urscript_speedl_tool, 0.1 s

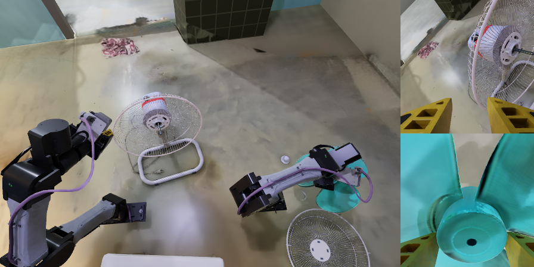R 481 778 249, 54 84 8, -28 27 -92, 61. L -307 545 325, 19 51 84, 80 42 -43, 34. Camera 1088, -1 87 49, 100 1 0

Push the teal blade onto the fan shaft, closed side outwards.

speedl(in_tool([-0.131, -0.167, -0.129, 0.69, 0.02, -0.70]), a=5) # right
rq_move(127) # right
speedl(in_tool([0.000, 0.000, 0.000, 0.00, 0.00, 0.00]), a=5) # left
rq_move(163) # left
